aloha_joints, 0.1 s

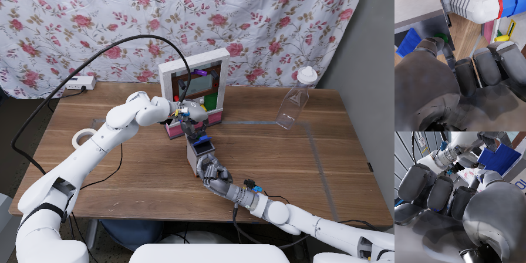R joints -31 -60 -77 -100 -162 -53 5, 440 -24 217, 92 24 30, 34 -88 -33, 0, tips -30 -163 225, -30 -167 226, -13 -144 135, 8 -147 132, 29 -154 129. L joints 13 40 44 -105 31 -13 -49, 534 3 203, -1 0 -100, 81 -59 -1, 0, tips -51 161 219, -53 166 219, -25 147 126, -5 153 128, 13 161 121. Camera -9 17 968, 59 -1 -81, 1 -100 2
[0.229, 0.691, 0.761, -1.825, 0.545, -0.232, -0.849, 0.00, -0.051, 0.161, 0.219, -0.053, 0.166, 0.219, -0.025, 0.147, 0.126, -0.005, 0.153, 0.128, 0.013, 0.161, 0.121, -0.539, -1.053, -1.337, -1.746, -2.835, -0.932, 0.094, 0.00, -0.030, -0.163, 0.225, -0.030, -0.167, 0.226, -0.013, -0.144, 0.135, 0.008, -0.147, 0.132, 0.029, -0.154, 0.129]

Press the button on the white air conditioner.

[0.198, 0.691, 0.733, -1.866, 0.508, -0.200, -0.908, 0.00, -0.051, 0.161, 0.219, -0.053, 0.166, 0.219, -0.025, 0.147, 0.126, -0.005, 0.153, 0.128, 0.013, 0.161, 0.121, -0.539, -1.053, -1.337, -1.746, -2.835, -0.932, 0.094, 0.00, -0.031, -0.162, 0.226, -0.030, -0.167, 0.226, -0.013, -0.144, 0.134, 0.008, -0.147, 0.132, 0.029, -0.154, 0.129]
